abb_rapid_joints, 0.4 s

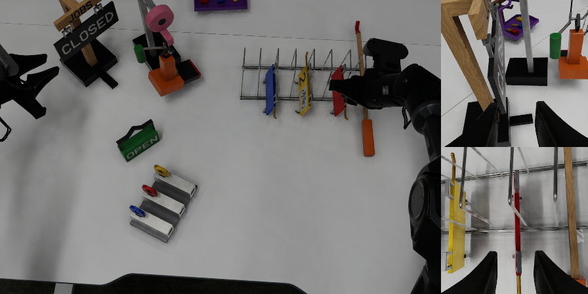R joints -5 123 -88 26 36 -21, 514 -290 100, 45 24 -86, 2 -97 -26, 28. L joints 23 112 -64 88 -56 -42, 475 303 194, 72 -58 -38, -67 -72 -16, 28. Camera 4 -54 954, 40 3 -92, 7 -100 0
T_ROB_R: MoveAbsJ [-4.9,122.8,-88.1,26.1,36.4,-20.7], vmax, fine, tool0;
T_ROB_R: g_MoveTo 28.2;
T_ROB_L: MoveAbsJ [23.0,111.9,-64.2,88.2,-55.5,-42.4], vmax, fine, tool0;
T_ROB_L: g_MoveTo 28.1;

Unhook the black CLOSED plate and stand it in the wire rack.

T_ROB_R: MoveAbsJ [-5.9,124.1,-89.9,27.2,38.7,-23.2], vmax, fine, tool0;
T_ROB_R: g_MoveTo 27.7;
T_ROB_L: MoveAbsJ [23.4,114.7,-68.5,89.3,-57.3,-50.1], vmax, fine, tool0;
T_ROB_L: g_MoveTo 29.6;
